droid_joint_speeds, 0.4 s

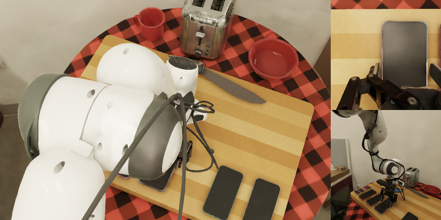R joints 10 45 -4 -112 4 136 1, 486 55 53, -38 -2 -93, -4 100 0, 88. Camera 98 -146 1146, 43 21 -88, 44 -90 0

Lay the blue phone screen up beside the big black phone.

[0.06, -0.39, -0.02, -0.26, 0.04, 0.13, 0.19, 0.00]
